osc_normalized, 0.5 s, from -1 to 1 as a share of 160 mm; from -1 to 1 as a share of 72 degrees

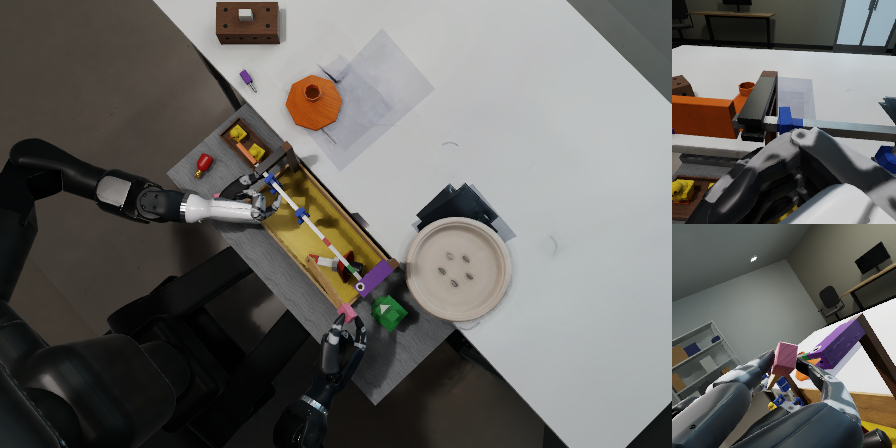R 411 -128 173, 60 76 27, 74 -39 -55, 15, tips -10 89 177, -15 127 187, -23 87 125, -40 84 125, -57 84 116. L 450 156 108, 94 16 -31, 18 -98 3, 30, tips 21 95 170, 22 150 175, 26 104 118, 46 107 114, 62 108 107. Camera 437 -63 1102, 6 8 -100, 80 -61 0

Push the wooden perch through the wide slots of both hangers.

[-0.094, 0.093, -0.323, 0.128, 0.282, -0.031, 1.00, 0.000, 0.000, 0.000, 0.000, 0.000, 0.000, 0.000, 0.000, 0.000, 0.000, 0.000, 0.000, 0.000, 0.000, 0.000, 0.000, 0.000, 0.000, 0.000, 0.000, 0.000, 0.23, 0.000, 0.000, 0.000, 0.000, 0.000, 0.000, 0.000, 0.000, 0.000, 0.000, 0.000, 0.000, 0.000, 0.000, 0.000]
